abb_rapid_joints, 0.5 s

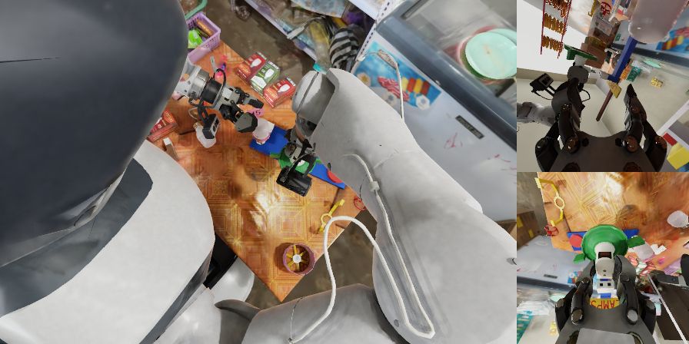R joints 51 -75 -48 -103 -115 -33 -48, 373 -86 280, -1 2 -100, -31 95 2, 33. L joints 14 -22 11 -120 -175 10 -2, 371 63 272, 37 -87 -33, 79 48 -39, 73. Camera 128 -177 925, 20 19 -96, 71 -71 1
T_ROB_R: MoveAbsJ [50.7,-74.6,-47.7,-103.2,-115.1,-32.8,-47.5], vmax, fine, tool0;
T_ROB_R: g_MoveTo 32.6;
T_ROB_L: MoveAbsJ [14.0,-21.9,10.6,-119.9,-175.3,9.9,-1.8], vmax, fine, tool0;
T_ROB_L: g_MoveTo 72.8;

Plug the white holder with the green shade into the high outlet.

T_ROB_R: MoveAbsJ [50.5,-76.7,-48.1,-100.2,-116.2,-31.5,-49.7], vmax, fine, tool0;
T_ROB_R: g_MoveTo 0.0;
T_ROB_L: g_MoveTo 74.1;
